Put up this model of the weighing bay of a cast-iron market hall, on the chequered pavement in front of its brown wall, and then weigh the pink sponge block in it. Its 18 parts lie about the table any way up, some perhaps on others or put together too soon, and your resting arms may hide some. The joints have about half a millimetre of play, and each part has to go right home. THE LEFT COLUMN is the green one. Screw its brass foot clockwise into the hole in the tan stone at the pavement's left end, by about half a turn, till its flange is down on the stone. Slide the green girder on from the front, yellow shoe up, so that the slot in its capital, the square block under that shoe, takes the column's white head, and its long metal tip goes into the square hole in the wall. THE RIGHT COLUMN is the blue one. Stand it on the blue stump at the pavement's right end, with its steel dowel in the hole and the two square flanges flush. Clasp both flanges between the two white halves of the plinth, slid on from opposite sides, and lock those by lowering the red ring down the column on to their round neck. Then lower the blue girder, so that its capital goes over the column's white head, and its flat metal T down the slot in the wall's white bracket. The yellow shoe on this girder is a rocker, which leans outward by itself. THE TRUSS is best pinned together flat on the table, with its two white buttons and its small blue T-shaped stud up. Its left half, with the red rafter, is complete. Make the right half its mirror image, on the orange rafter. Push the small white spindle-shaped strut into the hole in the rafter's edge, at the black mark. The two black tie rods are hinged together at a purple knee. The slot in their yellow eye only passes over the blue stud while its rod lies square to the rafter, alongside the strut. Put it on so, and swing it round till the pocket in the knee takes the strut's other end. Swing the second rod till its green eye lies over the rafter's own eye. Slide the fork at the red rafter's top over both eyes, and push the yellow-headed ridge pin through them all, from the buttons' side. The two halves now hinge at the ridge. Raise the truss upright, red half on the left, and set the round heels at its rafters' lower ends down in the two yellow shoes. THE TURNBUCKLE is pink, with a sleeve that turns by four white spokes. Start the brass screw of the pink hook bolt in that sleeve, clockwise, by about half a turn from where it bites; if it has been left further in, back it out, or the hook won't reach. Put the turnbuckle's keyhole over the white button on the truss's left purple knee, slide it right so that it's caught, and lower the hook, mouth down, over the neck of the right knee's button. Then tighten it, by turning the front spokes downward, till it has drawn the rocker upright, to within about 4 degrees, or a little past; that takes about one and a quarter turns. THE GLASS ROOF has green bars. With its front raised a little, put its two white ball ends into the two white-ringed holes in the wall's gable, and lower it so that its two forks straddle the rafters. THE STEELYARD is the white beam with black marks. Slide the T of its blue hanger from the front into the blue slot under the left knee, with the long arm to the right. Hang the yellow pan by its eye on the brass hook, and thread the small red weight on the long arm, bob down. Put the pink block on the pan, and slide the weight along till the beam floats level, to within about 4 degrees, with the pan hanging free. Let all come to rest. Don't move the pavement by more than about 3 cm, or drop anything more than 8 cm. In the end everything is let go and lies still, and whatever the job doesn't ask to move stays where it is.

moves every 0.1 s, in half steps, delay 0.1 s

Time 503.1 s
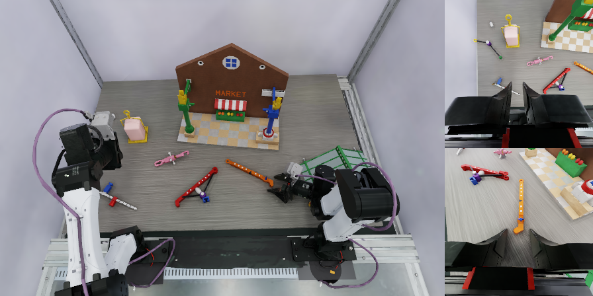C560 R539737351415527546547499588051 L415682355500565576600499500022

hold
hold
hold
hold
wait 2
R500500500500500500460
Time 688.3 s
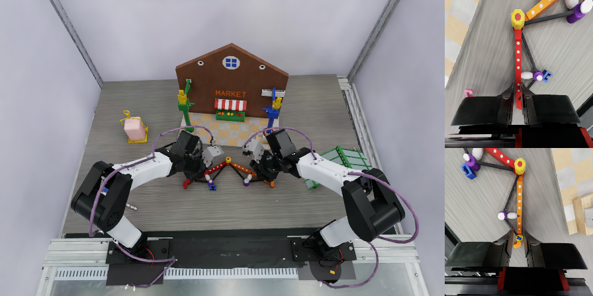C560 R528732357447580527547502588021 L475736360548584525546500411012

R492514509
R492512509
R494510508
R496514506
R496514506
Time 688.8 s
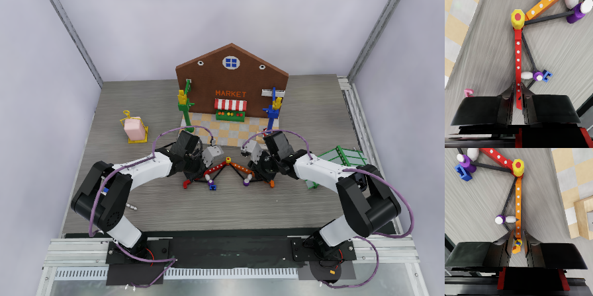C560 R527735359447580528548501588021 L475736360548584525546500411012

R495512504
R496508501
R497504499
hold
hold
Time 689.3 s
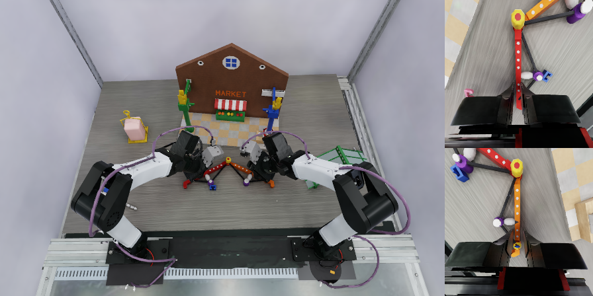C560 R526736359446579529548500588021 L475736360548584525546500411012

hold
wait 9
R501502497499498498479
R499502498500498500479
R500500500500500500488
R502500499500500500490
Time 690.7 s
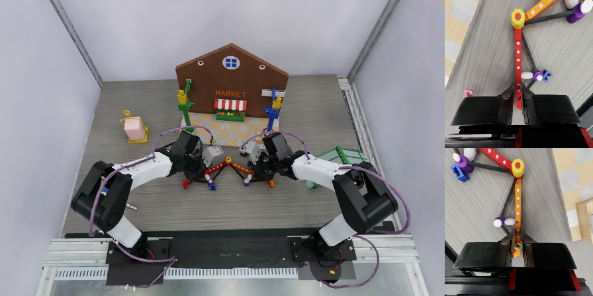C560 R526736359446579529548500588011 L475736360548584525546500411012

R502500499500500500489
R502500499500500500489
R502490499 L499490498
R502480499 L499482498
R502470499 L497470499
R500458500 L498460501
R501446504 L501450504
R503438510 L503442510
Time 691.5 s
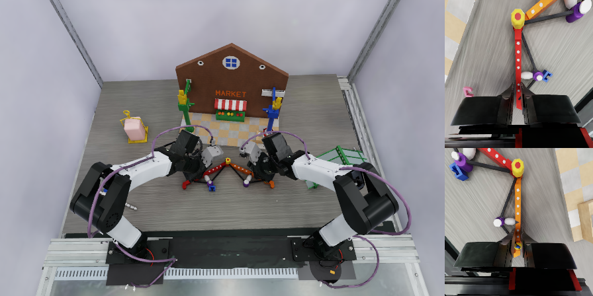C560 R525735358446580527547501588011 L475734359547585523546499411012

R504434511 L504438511
R504432511 L504436513506500498490
R502430512506502500490 L504434513508500498490
R502428514509502501490 L505432515510500497490
R500424515513502500490 L504428518515500495490
